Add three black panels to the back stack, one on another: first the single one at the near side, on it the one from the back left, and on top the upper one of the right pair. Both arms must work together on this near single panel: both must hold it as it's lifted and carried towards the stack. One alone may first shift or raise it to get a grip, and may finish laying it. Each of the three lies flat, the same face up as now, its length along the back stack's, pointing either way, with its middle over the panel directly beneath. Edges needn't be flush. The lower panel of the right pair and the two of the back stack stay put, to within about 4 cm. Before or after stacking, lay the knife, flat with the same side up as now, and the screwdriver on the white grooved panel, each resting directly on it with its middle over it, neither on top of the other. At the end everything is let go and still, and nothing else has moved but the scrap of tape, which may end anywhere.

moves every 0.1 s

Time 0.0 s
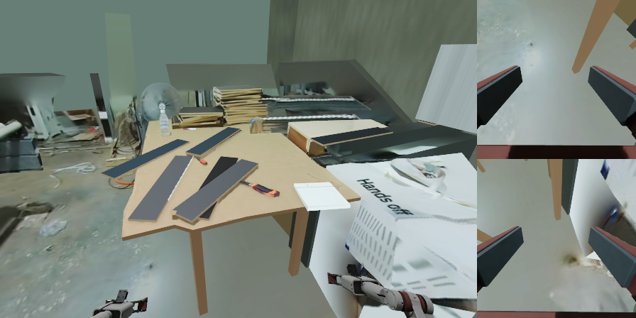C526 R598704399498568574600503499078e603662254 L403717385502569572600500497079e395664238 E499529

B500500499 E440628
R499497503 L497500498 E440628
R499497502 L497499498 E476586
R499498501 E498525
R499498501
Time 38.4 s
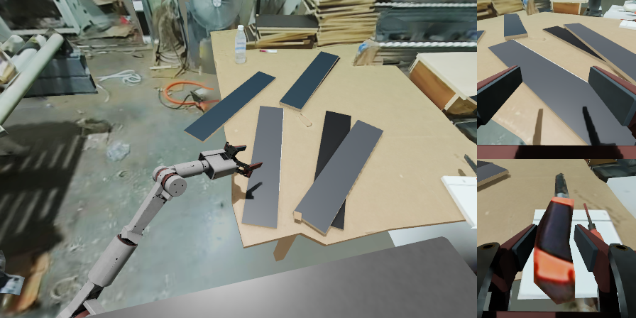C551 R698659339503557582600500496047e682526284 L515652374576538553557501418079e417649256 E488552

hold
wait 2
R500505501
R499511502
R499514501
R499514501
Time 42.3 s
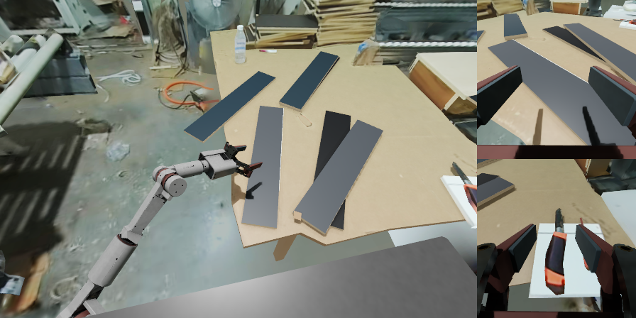C551 R698646340503557582600500497051e674517294 L515652374576538553557501418079e417649256 E488552

hold
hold
L508505505500499499500e499498505
L525519514499497499500e499493516
L535530517500497501500e499489523
L528525511e499490519
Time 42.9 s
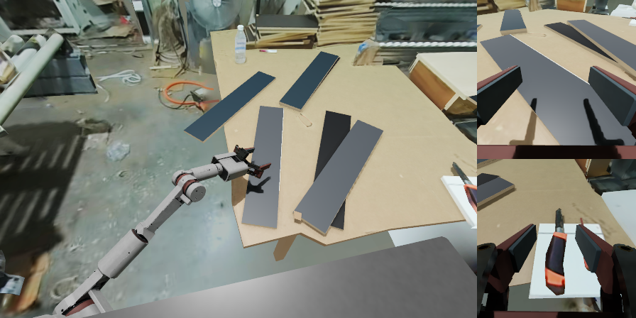C551 R698646340503557582600500497051e674517294 L524661379574538556560500420079e416647261 E488552

L512511503e500495509
L502501501
hold
hold
hold
L501502500500500500461
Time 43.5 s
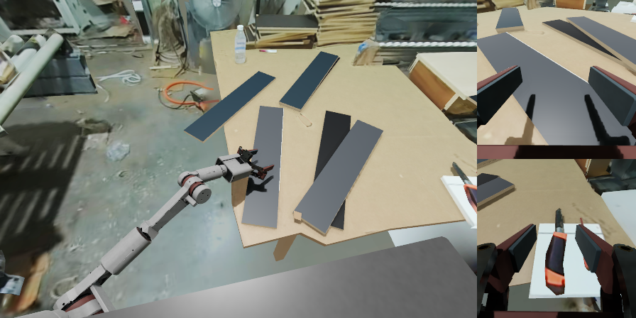C551 R698646340503557582600500497051e674517294 L526663379574539556560501420075e416646263 E488552

L501504500500500500461
L501508500500500500470
L501512500500500500490
L500515500e493499502
L500515500e492499503
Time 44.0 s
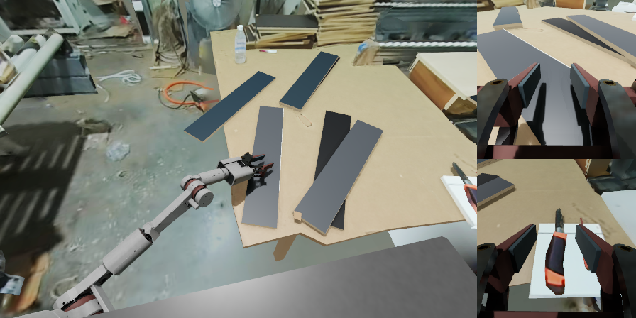C551 R698646340503557582600500497051e674517294 L527667380574538556560501420039e415646263 E488552

L499515500
L499509500
L499509500
L500512500
L500509498
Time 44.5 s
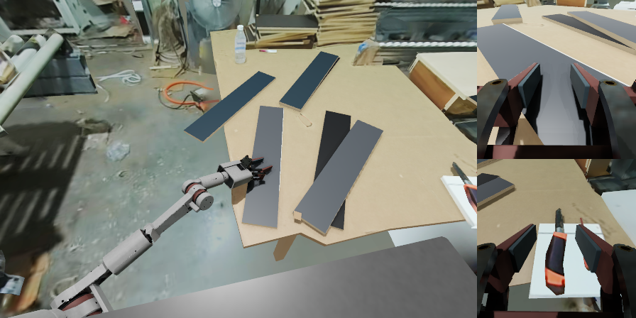C551 R698646340503557582600500497051e674517294 L527671380574537556560500420040e414646263 E488552

L500503497
L500501492
L499501487
L499502490
L500502490
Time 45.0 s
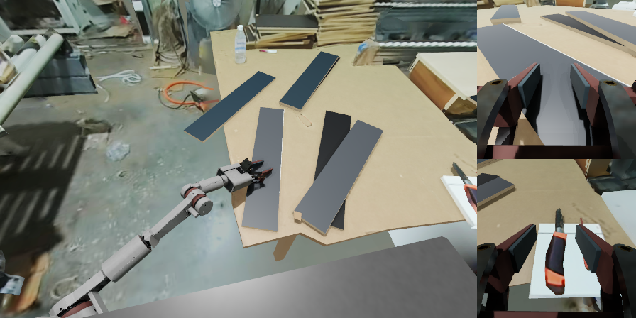C551 R698646340503557582600500497051e674517294 L526671377574537556560501420040e414648260 E488552

L500501487
L500502484
L500502486
L500502486
L499501485
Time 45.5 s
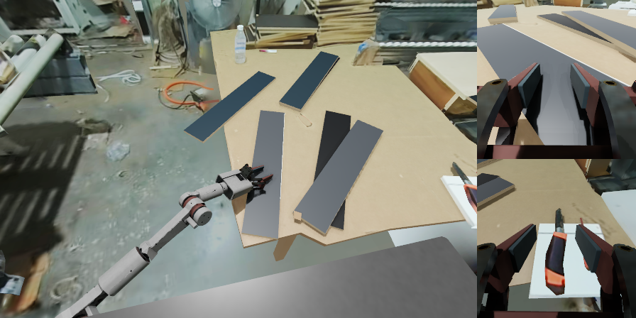C551 R698646340503557582600500497051e674517294 L526671370574537556560501420040e414650253 E488552

L499502484
L500502485
L500502485
L500501488
L499502488
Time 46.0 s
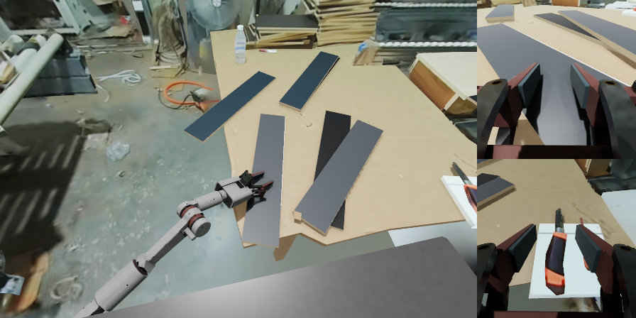C551 R698646340503557582600500497051e674517294 L526671363574537556561501420040e414653247 E488552

L499502486
L500501484
L500502484
L500502485
L500502488
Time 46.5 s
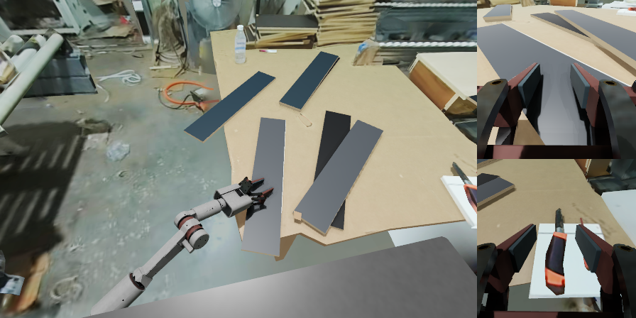C551 R698646340503557582600500497051e674517294 L526671356574537557561501420040e414655240 E488552

L500502488
L499501486
L499502484
L500502486e505503483
L500502486e506502482
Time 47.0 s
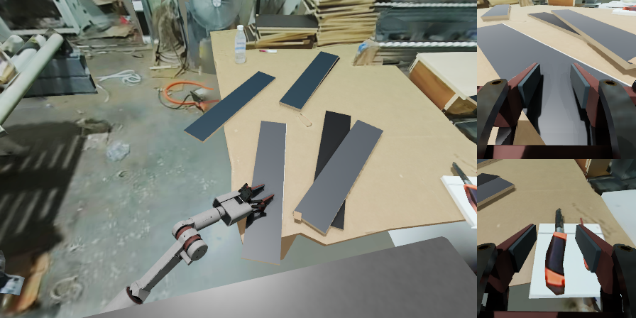C551 R698646340503557582600500497051e674517294 L525671350574537557561501420040e415656233 E488552

L500502485
L500502490
L500502494
L499502496
L500496497
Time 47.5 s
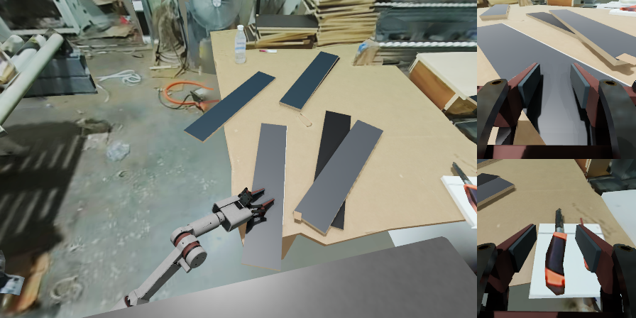C551 R698646340503557582600500497051e674517294 L525671346574537556561501420040e415657229 E488552

L500490499
L499487498
L497486498
L497486498
L497486497e505500496
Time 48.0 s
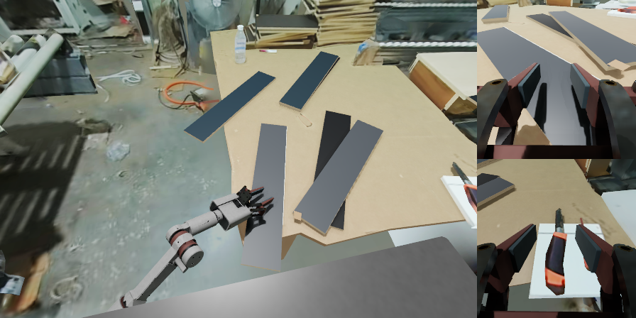C551 R698646340503557582600500497051e674517294 L524666344574538556560501420040e416657229 E488552

L497486497e505500496
L498485498
L498491499
L500497500
hold
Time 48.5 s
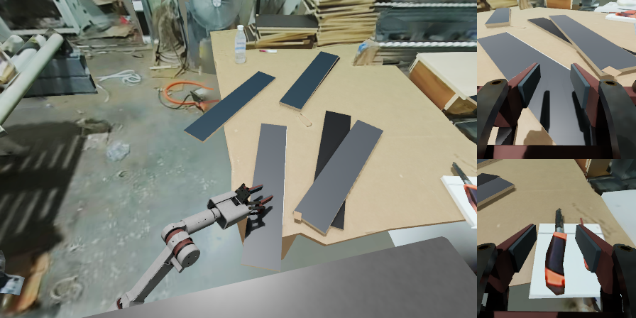C551 R698646340503557582600500497051e674517294 L523662344574538556560501420040e416657227 E488552

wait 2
L488499507499496497500e496500497
L456496527498488491500e483501492
L414490548497479485500e467501488
L375480560499473480500e455500485
L351464559503471478500e449497482
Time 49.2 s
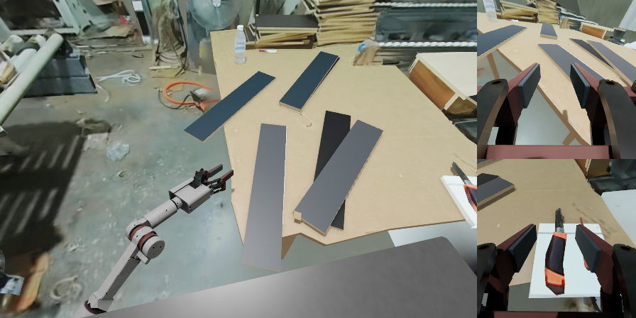C551 R698646340503557582600500497051e674517294 L482654365559521578580479444040e403657222 E488552

L342449549507472478500e448494482
L354439532511476481500e452491484
L384443515511483486500e462491486
L430461505508491492500e476493492
L473485501503496497500e490497497
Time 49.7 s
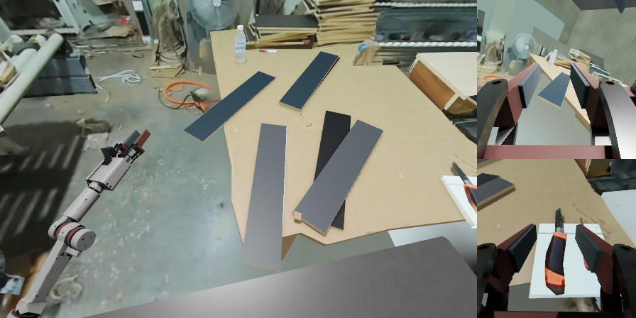C551 R698646340503557582600500497051e674517294 L425629377534494594586463466040e383654216 E488552

L495498500
hold
hold
hold
L512511492498502497500e498499493
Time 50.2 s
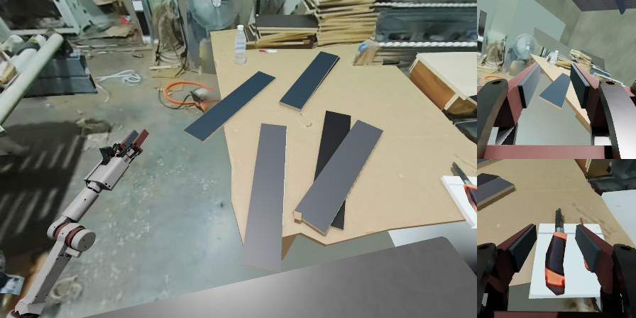C551 R698646340503557582600500497050e674517294 L423628377533494594587462467040e383654215 E488552

L543539469492508488500e499499475
L580571434485514477500e500497451
L607588397478518467500e501491433
L568555429486511480500e500493457
L568546414482510476500e501488453
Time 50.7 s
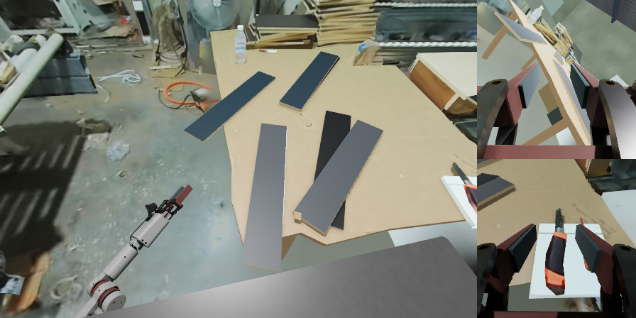C551 R698646340503557582600500497050e674517294 L459658345551500586558427465040e383652194 E488552

L592546371474513462500e501480437
L563534407481509476500e501485456
L550517416483506479500e501484462
L553506404480506473500e501480458
L543507419483505481500e501482466
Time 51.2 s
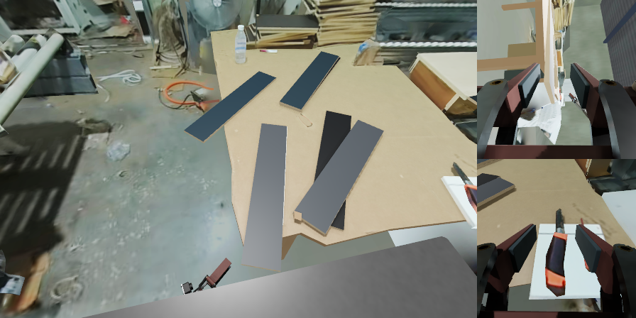C551 R698646340503557582600500497050e674517294 L495672289564500577504400496040e384643169 E488552

L515500469494501493500e500492487
L503500493
L500499500
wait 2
R499501499e500500500
R494506493499500503500e504503495
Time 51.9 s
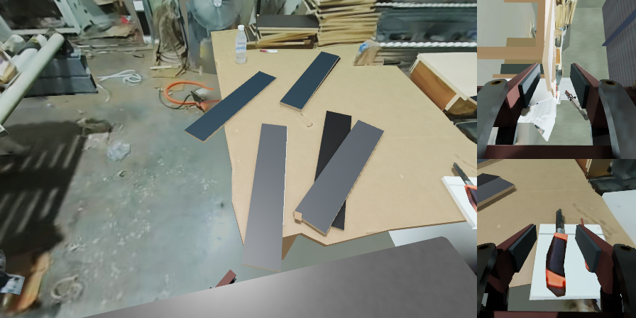C551 R697647339502558582600501497050e674518293 L497672285565499576500400499040e384641166 E488552

R488514485499501507500e509508489
R481520479499501510500e514513482
R474525472498501513500e518517475
R468528467499502516500e520522469
R461530463499502518500e522527463
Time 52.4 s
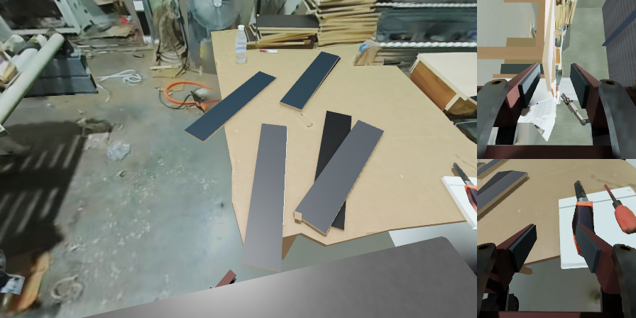C551 R683659326490559580597524495050e682527281 L497672285565499576500400499040e384641166 E488552

R454531459499502520500e521531456
R448528459500502521500e520535450
R442526458500502523500e517538445
R436522458501503524500e512541440
R432517459502503524500e507544436
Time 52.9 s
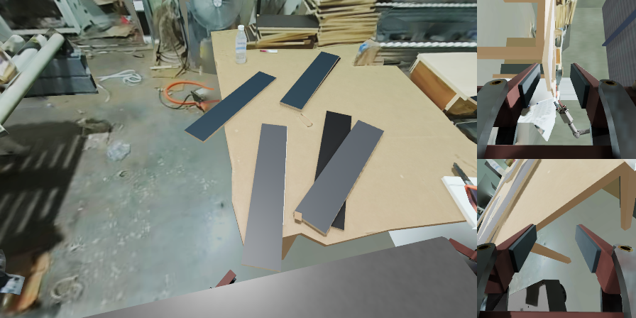C551 R652672304469550581579561492050e690546254 L497672285565499576500400499040e384641166 E488552

R428513462503502524500e500546432
R431509461503503522500e492545429
R428504466504503522500e485546428
R428500470505503522500e476546428
R429497473505503520500e468545429
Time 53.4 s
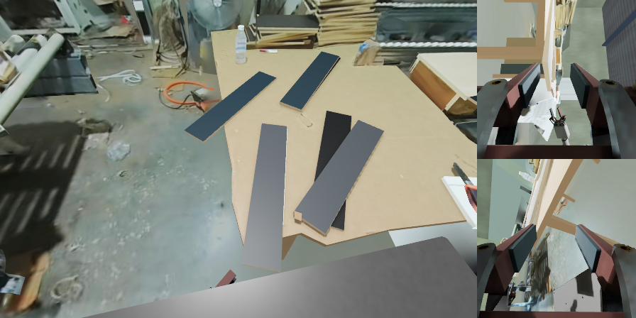C551 R613674285455528585547588496050e683570217 L497672285565499576500400499040e384641166 E488552

R430496476505503518500e460542432
R432494480505503516500e453540435
R434494485505503515500e447536440
R437494489504503513500e441533445
R439494492504503511500e437528450
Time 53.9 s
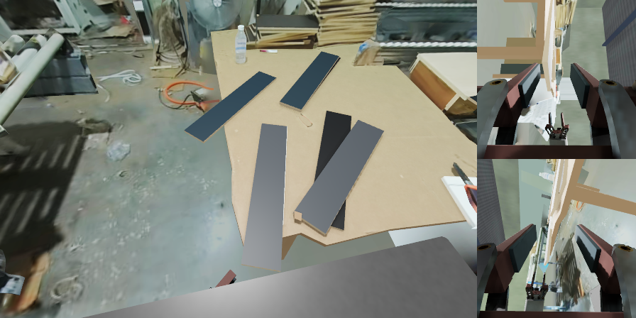C551 R577671276452508588521598503050e657589186 L497672285565499576500400499040e384641166 E488552

R443495495503504510500e434524456
R446497497502504509500e433520462
R449498500501504507500e433515469
R453499503500504506500e435511474
R458499505500503505500e438507480
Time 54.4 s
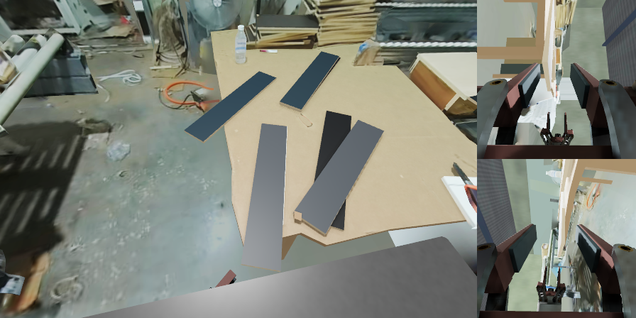C551 R550670275456499590507600504050e624598169 L497672285565499576500400499040e384641166 E488552

R462500505499503504500e442504485
R466501506498503504500e448502489
R471501506498503503500e454501492
R476501506499502502500e462500495
R481501505499502502500e469499497
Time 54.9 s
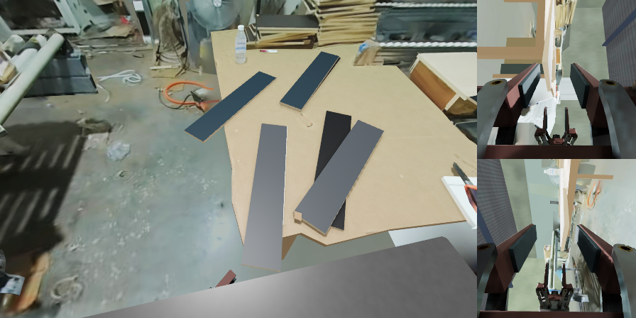C551 R534671277460499592502600502050e600599164 L497672285565499576500400499040e384641166 E488552

R487500504e478499498
R493500502499501501500e488498499
R498500501e496499499
hold
hold
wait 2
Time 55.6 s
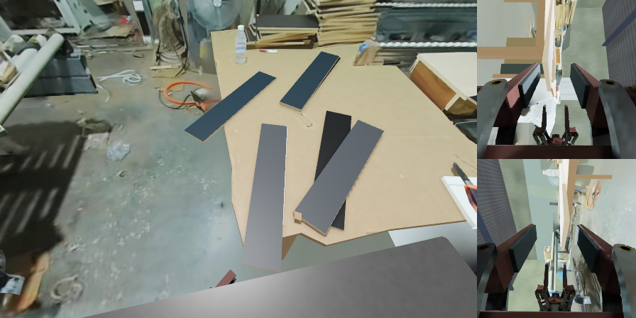C551 R531671278461500592501600501050e595599164 L497672285565499576500400499040e384641166 E488552

R499501501500500500486 L501502501
R499503502500500500486 L502503502
R499505504500500500490 L503505503
R498507505 L503507504
R497508507 L505508506
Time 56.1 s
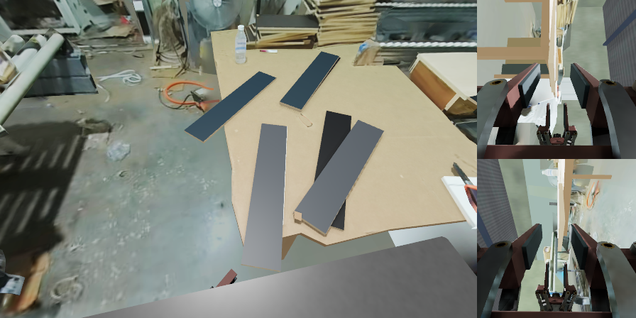C551 R531673279461500592501600501037e594601165 L498674286565500576501400499040e384642168 E488552

R496508509 L506508507
R495506510 L507506509
R495503511e504511506 L508503510e514504502
R495501513e505510506 L509501511e516504501
R494499513 L508500512
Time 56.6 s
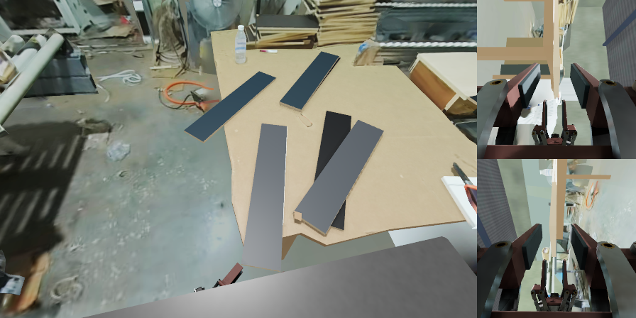C551 R528677286461500592501600500037e594607168 L502677291565499576500400499040e391646171 E488552

R494499513 L509499511
R494499513 L509499511
R494499513 L510499511
R494499513 L510499512
R494499513 L509499511
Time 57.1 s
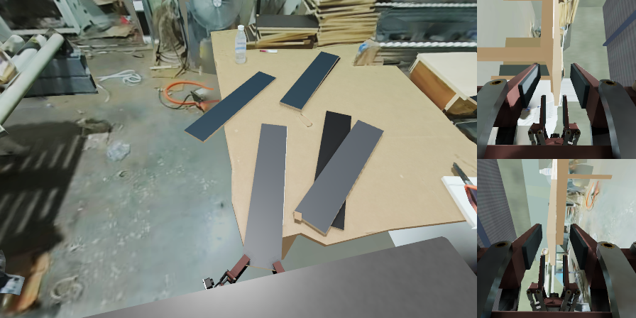C551 R526677292461500592501600500037e593611170 L507677296565499576500400499040e396648174 E488552

R495499512 L508499510
R496499511 L507499509
R498499506500500500464e504505503 L504499505500500500460
R499499502500500500464e505502502 L501499502500500500460
R499499500500499500475 L500500500500500500473
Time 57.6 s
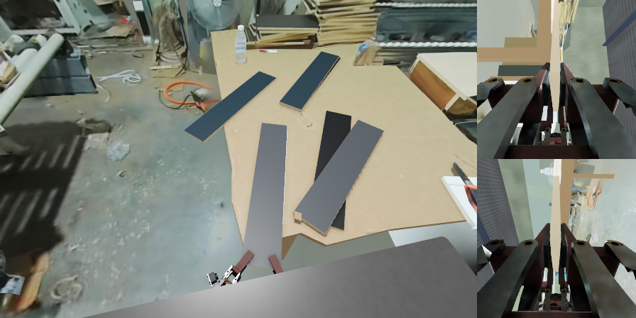C551 R524676296461499592501600501010e593613172 L509676299565499576500400499010e399649176 E488552

R500500500500500500491 L500500500500501500491
R500500500500500500491 L500500500500501500491
R500500500500500500491 L500499501500500500491e506498496
R500494500 L500494500e506497493
R500488500501500500491 L500488500502500500491
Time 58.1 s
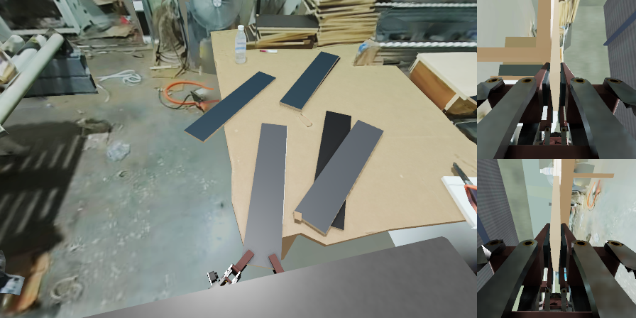C551 R524675297461500592500600500010e593613171 L509676300565500576500400500010e400649175 E488552

R500485499502500500491 L500484500
R500488500 L500488500
R500488500 L500488500
R500486500 L500486500
R500485500 L500485500
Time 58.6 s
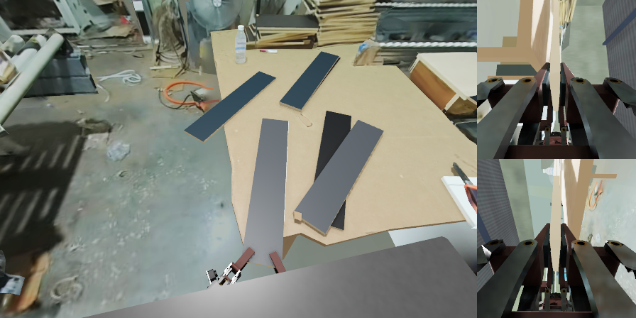C551 R524669296461499592501600501010e594610169 L509669299565499576500400499010e400648173 E488552

R501484500 L500485500
R501487500 L500487500
R500487500 L499487500
R500485500 L499486500
R500484500 L500484501
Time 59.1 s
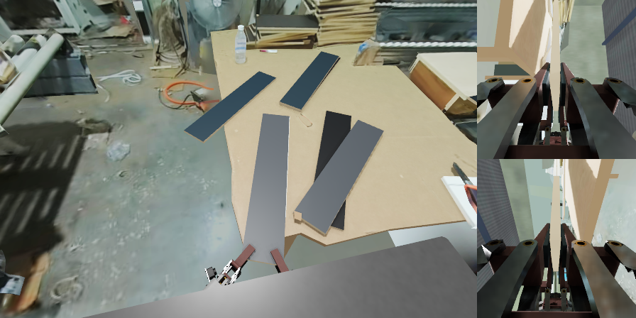C551 R524662296461499592501600501010e595606167 L509663299565499576500400499010e402647170 E488552

R500485500 L500484501
R500487500e507495498 L499487500
R500493500e506498500 L499493500
R500498500
hold
